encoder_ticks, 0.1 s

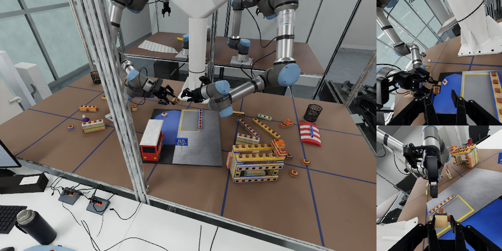R joints 40 -53 73 -6 141 38, 424 -36 176, -22 79 -57, 84 -14 -52, 43. L joints -42 -132 -68 -183 -148 47, 421 37 207, -32 -79 -53, -40 62 -68, 54. Camera 1442 365 842, -75 -23 -62, -29 96 0
2500,1444,2876,1975,3649,2475,43,1570,546,1277,-34,365,2585,54

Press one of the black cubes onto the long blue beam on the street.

2486,1484,2808,2071,3683,2464,3,1570,542,1280,-39,364,2580,54
